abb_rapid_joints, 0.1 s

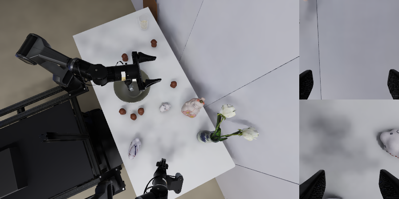R joints -17 84 -44 17 46 9, 265 -330 108, 17 19 -97, -58 -77 -25, 63. L joints -45 88 -74 81 33 92, 408 65 376, 95 -20 -23, 21 98 1, 87. Camera 279 -163 953, 10 21 -97, 91 -41 0
T_ROB_R: MoveAbsJ [-17.0,84.5,-43.8,17.4,46.2,8.6], vmax, fine, tool0;
T_ROB_R: g_MoveTo 62.8;
T_ROB_L: MoveAbsJ [-44.8,88.5,-73.6,81.3,33.4,92.1], vmax, fine, tool0;
T_ROB_L: g_MoveTo 87.4;

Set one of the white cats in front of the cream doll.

T_ROB_R: MoveAbsJ [-19.5,84.0,-43.5,12.8,47.2,-2.9], vmax, fine, tool0;
T_ROB_R: g_MoveTo 62.1;
T_ROB_L: g_MoveTo 88.3;
